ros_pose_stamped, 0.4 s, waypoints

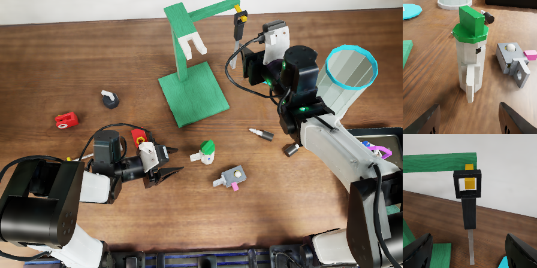R 469 -129 243, 91 32 -27, 33 -95 -2, 60. L 252 69 65, 25 -91 -34, -96 -27 1, 49. Camera -1 5 890, 36 0 -93, -4 -100 -1
right_pose: {position: {x: 0.4689, y: -0.1292, z: 0.2427}, orientation: {x: -0.786, y: -0.124, z: -0.596, w: 0.110}}
right_gripper: {position: 0.0604}
left_pose: {position: {x: 0.2522, y: 0.0693, z: 0.0652}, orientation: {x: 0.653, y: -0.493, z: 0.455, w: 0.351}}
left_gripper: {position: 0.0492}

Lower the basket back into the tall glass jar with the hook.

right_pose: {position: {x: 0.4918, y: -0.1227, z: 0.2360}, orientation: {x: -0.781, y: -0.139, z: -0.599, w: 0.106}}
left_pose: {position: {x: 0.2522, y: 0.0692, z: 0.0653}, orientation: {x: 0.653, y: -0.493, z: 0.456, w: 0.351}}
left_gripper: {position: 0.0502}
